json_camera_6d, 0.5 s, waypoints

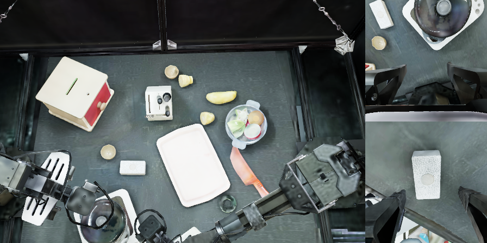R -7 350 886, -1 37 93, 70 -66 26, 62. L -279 166 820, 7 33 94, -33 90 -30, 62. Camera 1007, 1 -36 -93
{"right": {"position": [-0.007, 0.350, 0.886], "rotation": [-0.710, -0.657, 0.254, 0.705, -0.659, 0.264], "gripper": 0.062}, "left": {"position": [-0.279, 0.166, 0.820], "rotation": [0.943, 0.288, -0.168, -0.327, 0.898, -0.295], "gripper": 0.062}}

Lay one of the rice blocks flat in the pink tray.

{"right": {"position": [-0.009, 0.352, 0.879], "rotation": [-0.708, -0.660, 0.250, 0.706, -0.652, 0.277], "gripper": 0.062}, "left": {"position": [-0.291, 0.195, 0.836], "rotation": [0.899, 0.415, -0.141, -0.438, 0.837, -0.328], "gripper": 0.062}}
